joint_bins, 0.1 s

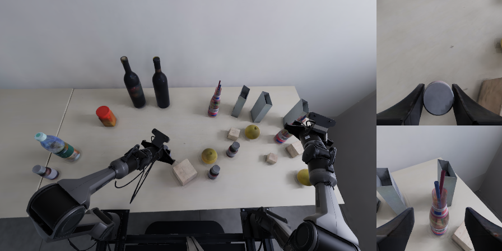R joints -27 72 -44 1 10 -1, 332 -474 250, 75 -38 -53, -45 -89 0, 64. L joints -35 91 -40 0 11 -1, 293 94 100, 47 -32 -82, -56 -83 0, 35. Camera -3 9 861, 48 -3 -88, -1 -100 2

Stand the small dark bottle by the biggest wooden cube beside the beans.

128 128 128 128 128 128 165 130 122 126 125 137 132 0
